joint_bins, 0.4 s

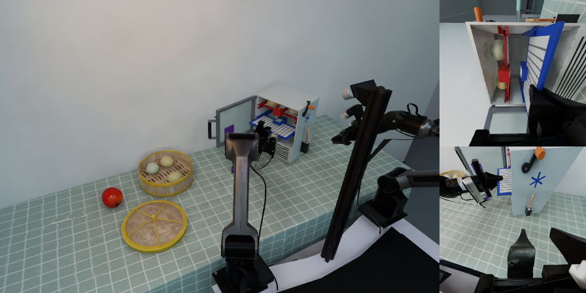R joints 4 41 -28 12 34 -17, 224 -254 202, 72 19 -66, 26 -96 0, 52. L joints -31 130 -77 40 -56 66, 446 -94 152, 47 -88 -1, 0 1 -100, 5. Camera -441 580 841, 73 -37 -58, -45 -89 0

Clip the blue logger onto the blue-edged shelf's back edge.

128 128 128 128 128 128 136 128 129 129 127 127 129 94
